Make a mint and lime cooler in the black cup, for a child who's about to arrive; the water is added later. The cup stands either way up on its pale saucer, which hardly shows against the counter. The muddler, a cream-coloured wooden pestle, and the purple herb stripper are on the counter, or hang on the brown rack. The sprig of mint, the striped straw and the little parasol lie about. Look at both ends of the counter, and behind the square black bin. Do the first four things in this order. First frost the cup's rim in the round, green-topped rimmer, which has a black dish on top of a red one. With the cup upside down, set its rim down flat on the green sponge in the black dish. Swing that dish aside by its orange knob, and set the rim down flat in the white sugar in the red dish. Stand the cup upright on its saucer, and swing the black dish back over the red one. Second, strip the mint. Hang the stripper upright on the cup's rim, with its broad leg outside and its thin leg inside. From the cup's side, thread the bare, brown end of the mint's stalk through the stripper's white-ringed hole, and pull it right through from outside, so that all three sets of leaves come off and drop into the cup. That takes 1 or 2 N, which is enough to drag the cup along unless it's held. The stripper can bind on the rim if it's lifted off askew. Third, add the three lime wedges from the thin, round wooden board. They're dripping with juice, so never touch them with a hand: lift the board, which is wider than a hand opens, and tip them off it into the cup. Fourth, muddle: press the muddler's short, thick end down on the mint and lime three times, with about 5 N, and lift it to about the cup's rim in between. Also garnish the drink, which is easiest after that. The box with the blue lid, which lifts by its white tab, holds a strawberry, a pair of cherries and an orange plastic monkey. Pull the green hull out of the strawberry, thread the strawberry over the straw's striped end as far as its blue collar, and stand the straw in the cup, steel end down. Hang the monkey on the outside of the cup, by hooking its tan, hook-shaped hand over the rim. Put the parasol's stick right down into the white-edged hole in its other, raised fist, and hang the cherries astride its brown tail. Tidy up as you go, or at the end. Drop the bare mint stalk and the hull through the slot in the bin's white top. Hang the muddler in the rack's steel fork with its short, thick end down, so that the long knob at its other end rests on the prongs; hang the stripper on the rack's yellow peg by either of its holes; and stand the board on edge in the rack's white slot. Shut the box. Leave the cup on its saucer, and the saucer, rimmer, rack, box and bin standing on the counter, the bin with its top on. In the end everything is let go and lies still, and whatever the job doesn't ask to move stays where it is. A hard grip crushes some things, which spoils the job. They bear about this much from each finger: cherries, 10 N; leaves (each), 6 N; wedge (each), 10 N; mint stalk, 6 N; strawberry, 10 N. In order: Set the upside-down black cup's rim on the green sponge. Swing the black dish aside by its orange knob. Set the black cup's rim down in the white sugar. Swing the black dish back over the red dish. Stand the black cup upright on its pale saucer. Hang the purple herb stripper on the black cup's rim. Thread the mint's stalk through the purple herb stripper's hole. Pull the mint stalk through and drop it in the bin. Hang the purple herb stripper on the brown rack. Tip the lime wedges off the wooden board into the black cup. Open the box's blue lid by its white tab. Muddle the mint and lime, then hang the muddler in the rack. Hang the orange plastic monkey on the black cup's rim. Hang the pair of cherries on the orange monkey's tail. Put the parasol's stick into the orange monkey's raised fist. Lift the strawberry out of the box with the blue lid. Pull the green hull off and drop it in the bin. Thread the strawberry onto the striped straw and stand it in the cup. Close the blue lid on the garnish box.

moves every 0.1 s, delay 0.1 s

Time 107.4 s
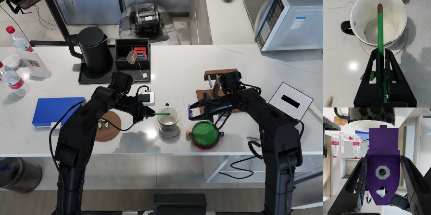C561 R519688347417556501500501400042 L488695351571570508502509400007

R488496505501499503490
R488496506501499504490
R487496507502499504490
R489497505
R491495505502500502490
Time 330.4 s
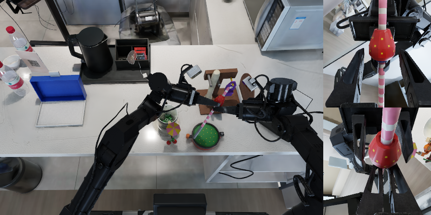C561 R534652333405524519531584544008 L538649336594491466474415453041

R500512521510503493494 L467499512
R499509516506502495494 L476499510
R498507513506501495494 L481502516502494501500
R497507516509501493494 L480504521501490503500
R496509519510501493494 L475502525500488503500
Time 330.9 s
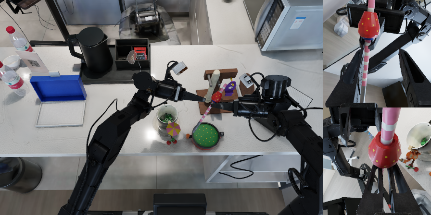C561 R534657340408531525540575553008 L528651342595492470477416451041

R493512518509500492494 L471501527502487503500
R491511517509499491494 L472503526502487504500
R490508515509499492494 L474503524501488504500
R487507514510498493494 L472504523502488504500
R484508512510497492494 L471505523502488505500
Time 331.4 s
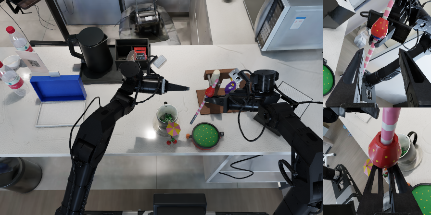C561 R530662348413539531549558565008 L516655355600499491494417445041

R483507512510497493494 L471505522501489505500
R481506510510497493494 L471505520502489505500
R479506510511497493494 L470506520502488505500
R478504509511496494494 L470506519502488505500
R477503509511496494494 L469506519503489506500
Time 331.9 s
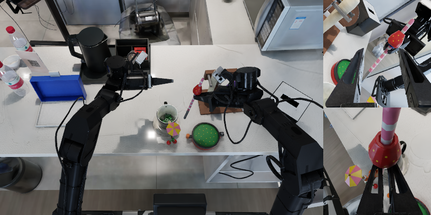C561 R521667353417545533552538576008 L502660366599508512513419443041

R475503509511496494494 L468507518502489507500
R474502508511495495493 L468507518502489506500
R475501506510496496494 L467506516502489506500
R476500506510497496494 L466507515502489507500
R477499505510496496494 L466507515502490507500
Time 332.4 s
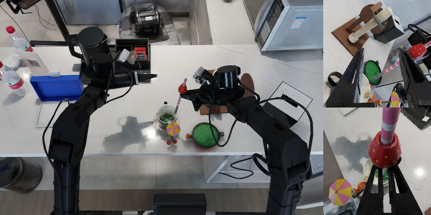C561 R510669357420547536549519585008 L487665376593518531533424445041

R485498503506498499494 L466506514502490507500
R495499502 L465507514502490508500
R500499502 L465506513503490508500
R501498502 L464505512503490508500
R501498502 L464505510502491508500
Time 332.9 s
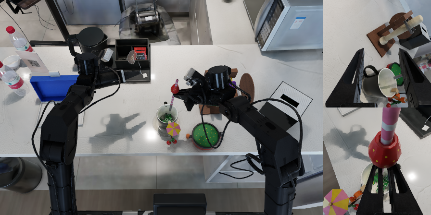C561 R505670358419547536547512588008 L470670383583529548553432450041

R501498502 L464506510501491508500
R501499501 L478503506501494505500
L477502506502495505500
L470504507502493507500
L463507508501491508500
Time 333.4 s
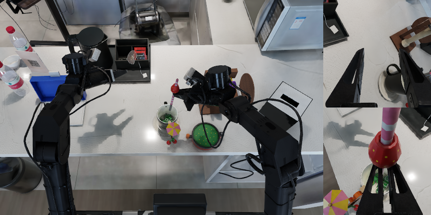C561 R505670358420546537547512588008 L458673387573536557565439455041

L475503505501494505500
L476502504501495506500
L469504504502493509500
L463504505501492509500
L475501503501495505500
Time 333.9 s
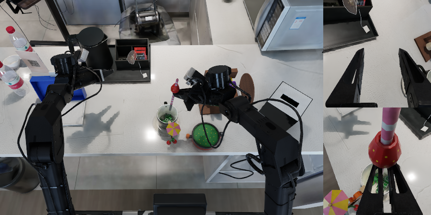C561 R505669358420546537547512588008 L441677390559545567579450464041

L476503503500495505500
L469506503500493508500
L463507504500492509500
L474505502500495506500
L475504501500495506500
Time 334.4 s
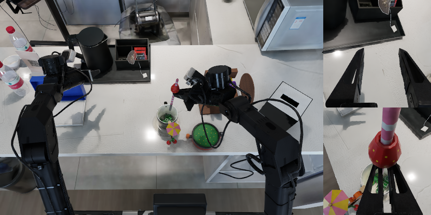C561 R505669358420546537547512588008 L426679392545551573588461474041

L468505501500494508500
L462505501500493509500
L474503501500495506500
L475503500499495506500
L469504499499494508500
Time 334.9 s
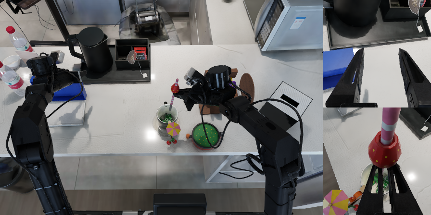C561 R505669358420546537547512588008 L412682392531556577594472483041

L462504499500493509500
L474503499500495506500
L475503498499495506500
L471503497499495508500
L469503497499495508500
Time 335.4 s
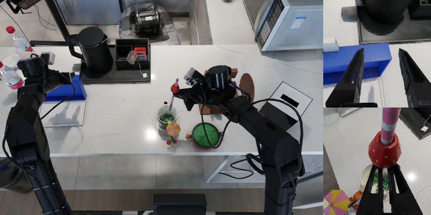C561 R505669358420546537547512588008 L400683392517560579598483492041

L473502497499495506500
L479502498499496505500
L483501498499497504500
L486501498499498503500
L488501498499498503500
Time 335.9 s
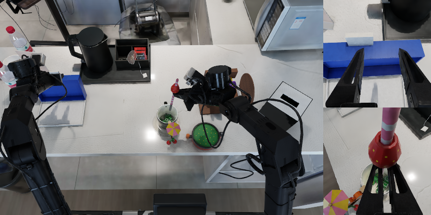C561 R505669358420546537547512588008 L387684391504562578600494500041

L490501498500498503500
L492500499
L492500498499499502500
L491500498499499503500
L492500499
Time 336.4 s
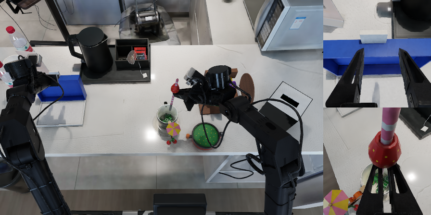C561 R505669358420546537547512588008 L383685390499563578600497503041

L496500499
hold
hold
hold
R503514503498500502493 L500508510500500500521
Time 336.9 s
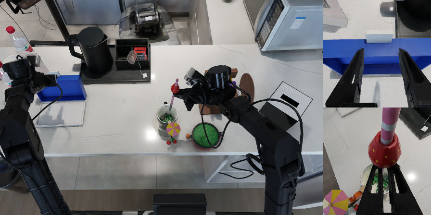C561 R505669358420546537547512588008 L381685390498563578600499504041

R505528505496500504493 L501516519500499500521
R508540506494501504493 L501522523499499500510
R507541505493501503493 L503523521
R504532503495501502493 L503518516
R503524503497500502493 L502511509
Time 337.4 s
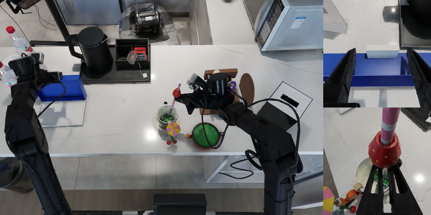C561 R507682360417543535547520586008 L380690397496563578600500505062

R503519502498500503493 L502505503
R504518503498501502493 L502501501
R503513501 L502499501
R502511501498500501493 L502499501
R502510501 L502499501
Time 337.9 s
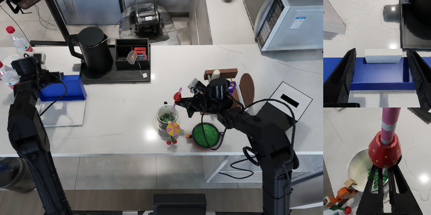C561 R507689360416541534546524585008 L380693399496563577600500505062

R502510502499500501493 L502499500
R502511501
R502511501498500501493
R502511501
R502509501
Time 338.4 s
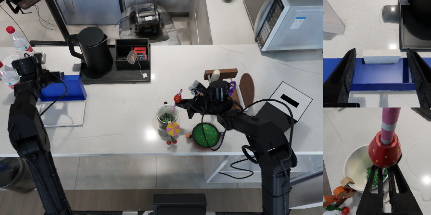C561 R508692361415540534546525585008 L381692399497563577600499505062

R502506501
R501505500
R501505500
R501505500
R501505500
R501504500
hold
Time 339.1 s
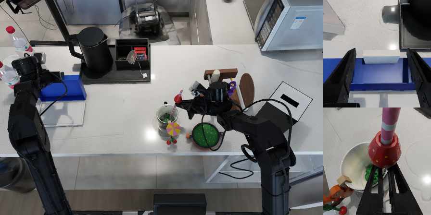C561 R508694361415540534546526585008 L381692399497563577600499505062

hold
R500499500500500501518 L500501500500500500476
R500499500500500501518 L500500500500500500476
R500500500500500500513 L500500500500500500487
hold
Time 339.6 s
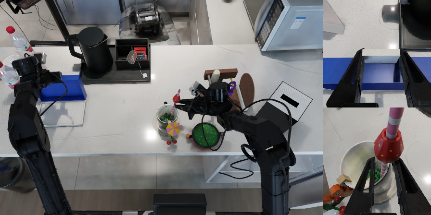C561 R508694361415540533546527585024 L381693399497563577600499505040

R505496498
R511493496
R515491494
R515492494
R512494495
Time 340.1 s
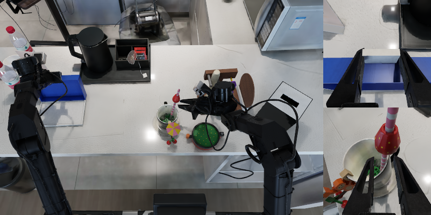C561 R512692360414539534546527585024 L381693399497563577600499505040

R507497497
R505498497
R506498496
R507497496
R507496497
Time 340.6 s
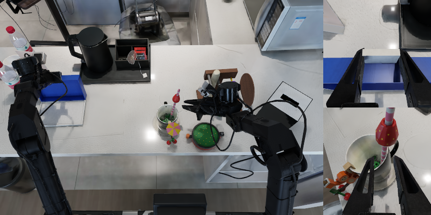C561 R516690358415540534546527585024 L381693399497563577600499505040

R507497497
R506498497
R504499498
hold
hold
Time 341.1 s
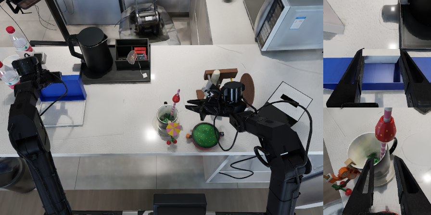C561 R518689357415540534546527585024 L381693399497563577600499505040

hold
hold
hold
L499494487501501500500
L499488474502501500500
L501485462
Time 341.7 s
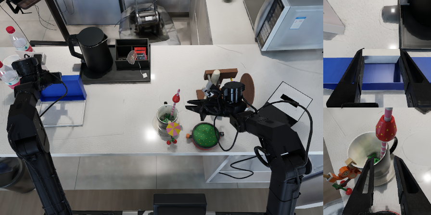C561 R518689357415540534546527585024 L381692397497562578600500505040

L501487458501500500500
L501492458
L501496458502500500500
L501501459
L502505459
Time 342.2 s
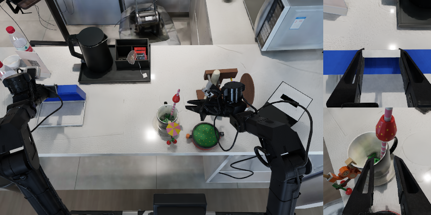C561 R518689357415540534546527585024 L382689381497560580600499504040

L502509461501500500500
L501513462
L501518465501501500500
L501521467
L501527470500500500500
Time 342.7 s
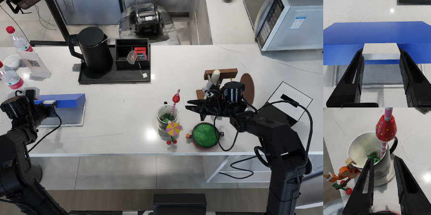C561 R518689357415540534546527585024 L382696362497558581600500504040

L501531472
L501523482
L501523486499500499500
L501522489
L501526488
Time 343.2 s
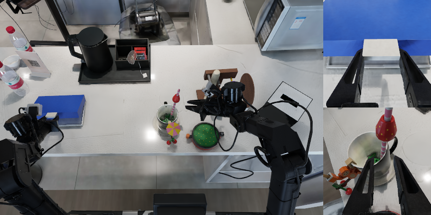C561 R518689357415540534546527585024 L383706353496556582600500505040

L501521491
L501518493499501499500
L500514496
L500515496
L500513497
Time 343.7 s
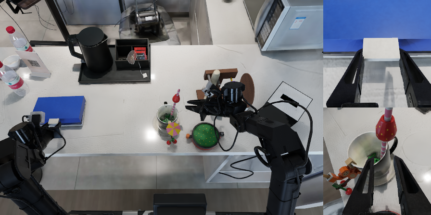C561 R518689357415540534546527585024 L383713349497557582600499504040

L500512497
L501512497
L501512497
L500511497
L500508498
